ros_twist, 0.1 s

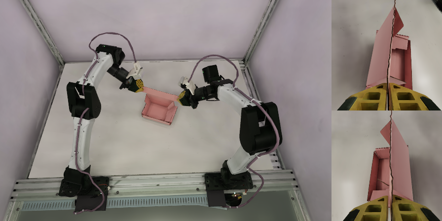R 337 -110 162, 17 80 -57, 94 -30 -15, 0. L 401 64 165, -29 -74 -60, -96 27 12, 0. Camera -179 -23 900, 53 -3 -85, -4 -100 1

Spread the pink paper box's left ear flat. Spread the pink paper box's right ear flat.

right_twist: {linear: {x: 0.000, y: 0.000, z: 0.000}, angular: {x: 0.00, y: 0.00, z: 0.00}}
right_gripper: {position: 0.000}
left_twist: {linear: {x: -0.003, y: 0.002, z: -0.003}, angular: {x: 0.00, y: 0.00, z: 0.00}}
left_gripper: {position: 0.000}
